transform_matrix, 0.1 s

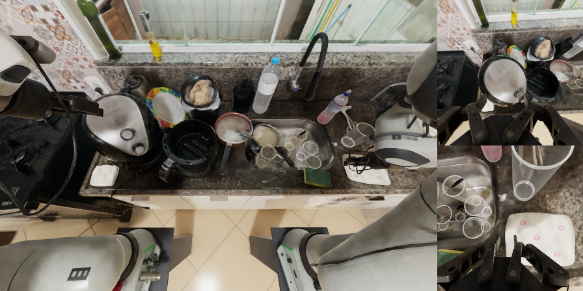R 341 -628 40, 26 -3 -97, -12 -99 0, 37. L 347 361 398, 49 -1 -87, -3 -100 0, 88. Camera 67 0 716, 49 0 -87, 0 -100 0
right matrix: 0.958 -0.121 0.260 0.341 -0.118 -0.993 -0.028 -0.628 0.262 -0.003 -0.965 0.040; gripper: 0.037
left matrix: 0.873 -0.031 0.487 0.347 -0.027 -1.000 -0.015 0.361 0.487 0.000 -0.874 0.398; gripper: 0.088

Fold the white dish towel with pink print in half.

right matrix: 0.959 -0.120 0.256 0.342 -0.115 -0.993 -0.034 -0.631 0.259 0.003 -0.966 0.032
